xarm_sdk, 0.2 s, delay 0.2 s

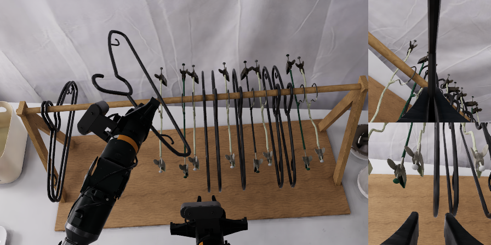R 323 39 272, 90 12 -42, 14 -99 0, 25. L 453 183 446, 92 -4 -40, 29 -62 73, 3. Camera 10 -1 1075, 55 12 -83, 10 -99 -8
right.set_servo_cartesian([322.7, 39.1, 272.4, -180.0, -65.2, 7.8])
right.set_gripper_position(213)
left.set_servo_cartesian([453.3, 183.0, 446.5, 118.8, -33.9, 70.2])
left.set_gripper_position(24)

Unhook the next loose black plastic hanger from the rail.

right.set_servo_cartesian([324.7, 34.3, 265.4, -181.1, -64.6, 7.7])
right.set_gripper_position(224)
left.set_servo_cartesian([453.3, 183.0, 446.5, 118.7, -33.9, 70.2])
left.set_gripper_position(0)
